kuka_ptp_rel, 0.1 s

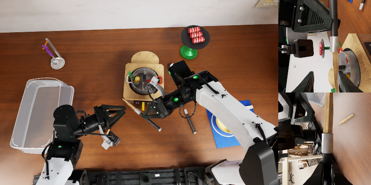R joints 22 94 67 -59 -59 -11, 219 -5 182, -28 82 -50, 41 -37 -83, 10. L joints -5 54 18 15 58 105, 233 80 199, 40 -90 -18, -13 14 -98, 28. Camera 67 26 796, 36 -1 -93, -4 -100 0

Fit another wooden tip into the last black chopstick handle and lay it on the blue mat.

R: PTP_REL {A1 -2.32, A2 -1.83, A3 -0.11, A4 -2.37, A5 1.87, A6 -2.22}
R: GRIP(0.0)
L: PTP_REL {A1 -0.39, A2 -2.32, A3 -0.53, A4 -1.53, A5 -2.17, A6 -2.50}
L: GRIP(33.8)
